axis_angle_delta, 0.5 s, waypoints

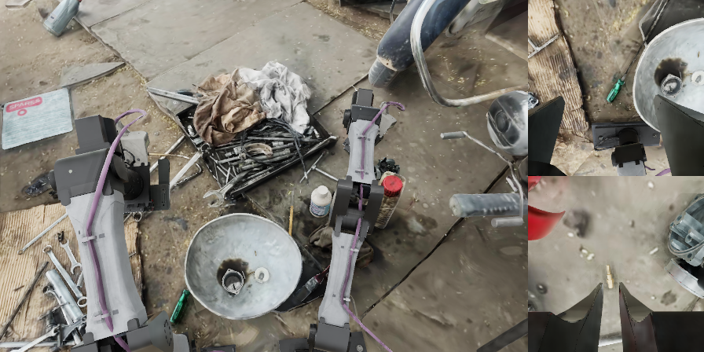R 516 -367 40, 26 -40 -88, -84 -54 0, 15. L 282 201 253, 46 -2 -89, -3 -100 1, 87. Camera -87 -28 852, 57 -4 -82, -10 -99 -2

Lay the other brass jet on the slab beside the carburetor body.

right position: -2.2 2.9 8.5; rotation: -0.53 -0.40 0.75 11.5; gripper: 1.4
left position: 0.0 0.0 0.0; rotation: 0.08 -1.00 -0.01 0.1
